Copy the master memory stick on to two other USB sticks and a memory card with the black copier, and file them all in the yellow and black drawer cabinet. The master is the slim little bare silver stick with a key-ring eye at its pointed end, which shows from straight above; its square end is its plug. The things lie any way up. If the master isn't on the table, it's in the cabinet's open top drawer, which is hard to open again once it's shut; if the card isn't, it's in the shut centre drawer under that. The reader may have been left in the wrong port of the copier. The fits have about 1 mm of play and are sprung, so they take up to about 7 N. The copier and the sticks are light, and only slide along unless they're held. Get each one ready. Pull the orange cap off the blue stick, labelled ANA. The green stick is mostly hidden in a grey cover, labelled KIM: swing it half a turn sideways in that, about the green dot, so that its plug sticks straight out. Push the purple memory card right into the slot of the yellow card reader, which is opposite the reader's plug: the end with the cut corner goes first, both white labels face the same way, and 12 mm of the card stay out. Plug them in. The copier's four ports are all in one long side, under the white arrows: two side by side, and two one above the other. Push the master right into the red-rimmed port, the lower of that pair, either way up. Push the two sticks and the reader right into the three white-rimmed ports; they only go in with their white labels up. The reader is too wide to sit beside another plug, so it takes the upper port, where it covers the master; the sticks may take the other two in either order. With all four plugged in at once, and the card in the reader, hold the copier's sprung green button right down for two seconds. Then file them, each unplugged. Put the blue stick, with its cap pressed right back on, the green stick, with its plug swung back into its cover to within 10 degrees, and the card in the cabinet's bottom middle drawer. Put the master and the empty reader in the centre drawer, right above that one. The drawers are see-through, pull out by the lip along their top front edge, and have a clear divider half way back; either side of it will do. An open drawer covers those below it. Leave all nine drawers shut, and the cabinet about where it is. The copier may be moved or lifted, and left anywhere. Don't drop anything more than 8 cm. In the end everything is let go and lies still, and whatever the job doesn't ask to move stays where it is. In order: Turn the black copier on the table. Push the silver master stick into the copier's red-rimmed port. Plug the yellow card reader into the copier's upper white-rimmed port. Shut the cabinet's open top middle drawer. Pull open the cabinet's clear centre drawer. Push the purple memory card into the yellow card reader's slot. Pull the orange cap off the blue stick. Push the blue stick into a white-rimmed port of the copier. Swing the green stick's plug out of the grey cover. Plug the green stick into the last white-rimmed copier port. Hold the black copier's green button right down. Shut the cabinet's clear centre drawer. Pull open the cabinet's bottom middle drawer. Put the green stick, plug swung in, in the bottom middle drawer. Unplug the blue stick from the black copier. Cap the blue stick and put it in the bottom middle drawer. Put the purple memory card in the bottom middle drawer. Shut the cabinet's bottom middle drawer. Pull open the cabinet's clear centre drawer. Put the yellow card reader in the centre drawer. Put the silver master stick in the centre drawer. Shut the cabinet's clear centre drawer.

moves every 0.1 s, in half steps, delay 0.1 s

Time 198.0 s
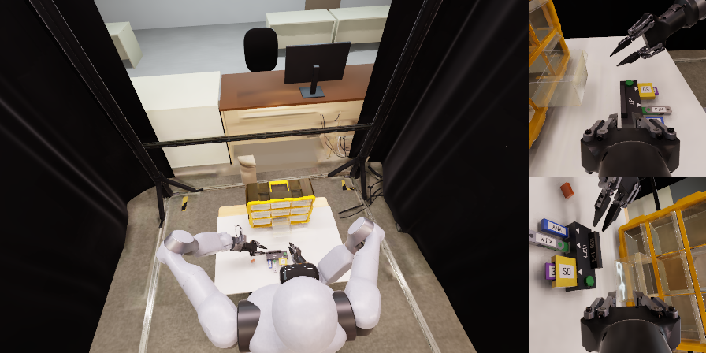C551 R530827376469548582513417554030e610729349 L498833369576565504507498400027e408710326

R510504476480528518500
R510506476480530518500
R507506477480530516500
R501506477480528516500
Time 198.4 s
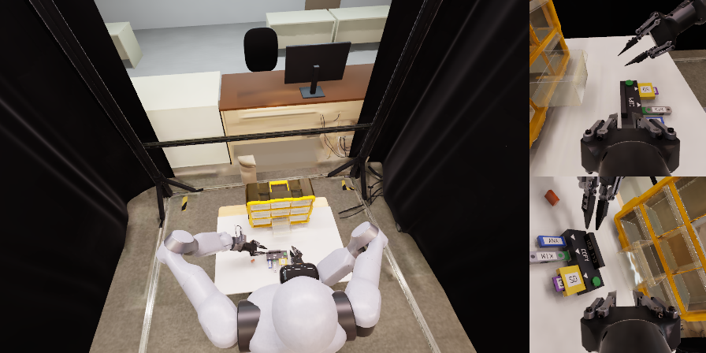C551 R532829372479556580532426559030e613733346 L498833369576565504507498400027e408710326

R499506476480528516500
R497506477480530516500
R493508475480530516500e509536478
R487506475480528518500e505538478
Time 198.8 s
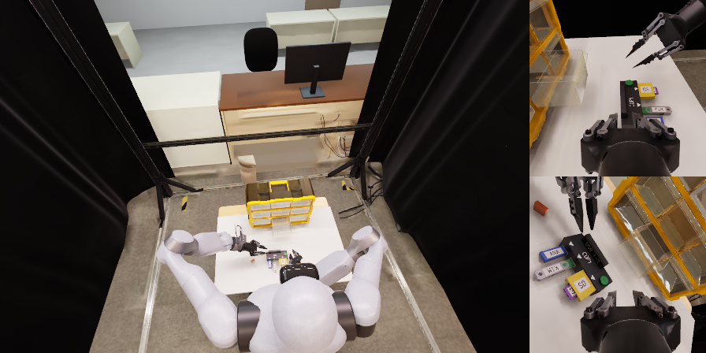C551 R533831367489565575552439560030e614739343 L498833369576565504507498400027e408710326

R489508474480530518500
R486508477480530516500
R478510476480528516500
R475508477480528516500
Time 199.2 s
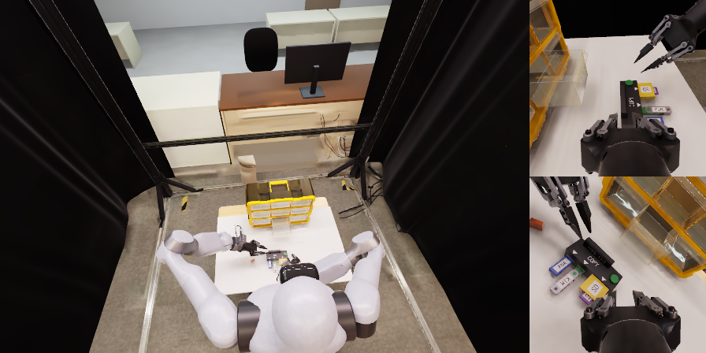C551 R530833361496575566570455555030e614745340 L498833369576565504507498400027e408710326

R474510478480530516500
R470510479480530516500
R468512478481530514500
R466512477481530514500
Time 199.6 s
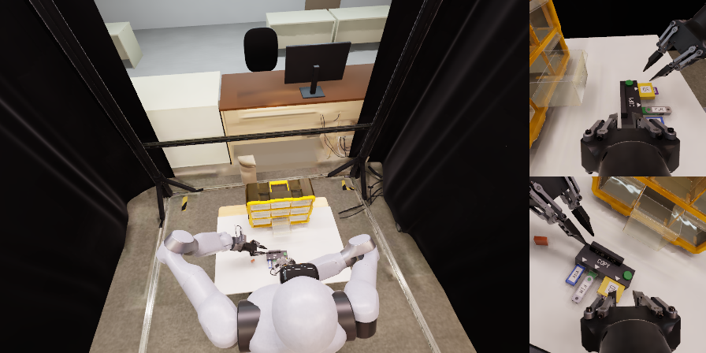C551 R524835356500584555585471544030e610751339 L498833369576565504507498400027e408710326

R465512475480530516500
R466512477480530516500
R466514477481528514500e474508506
R468512478482526512500e473498513
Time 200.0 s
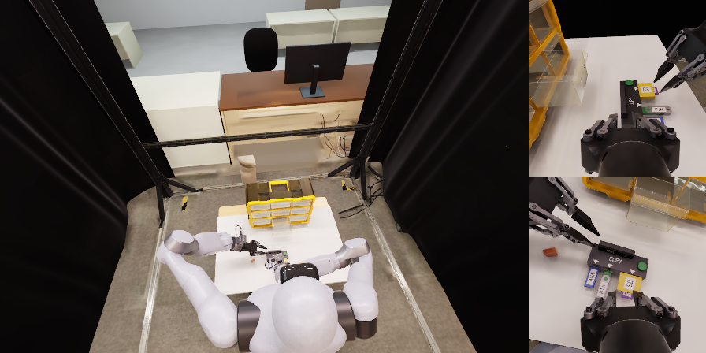C551 R517838350501591542595486528030e605757337 L498833369576565504507498400027e408710326

R473508487486522512500
R480506492490518509500
R490506494494510504500e489484517
R490504494494510504500e486474524
